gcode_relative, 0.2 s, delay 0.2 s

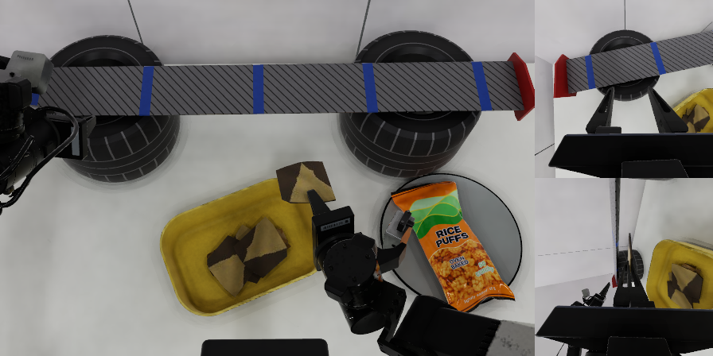R 294 -58 166, 91 30 -28, -26 -9 -96, 0. L 391 276 216, 75 -12 -65, -16 -99 0, 59. Camera 5 -2 851, 42 1 -91, 1 -100 0

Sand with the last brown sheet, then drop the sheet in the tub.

T1 G91 G1 X-12.9 Y24.1 Z-30.0 A-3.2 B6.1 C7.4 S0.0
T2 G91 G1 X0.1 Y0.1 Z-0.5 A-0.1 B0.1 C0.0 S96.4
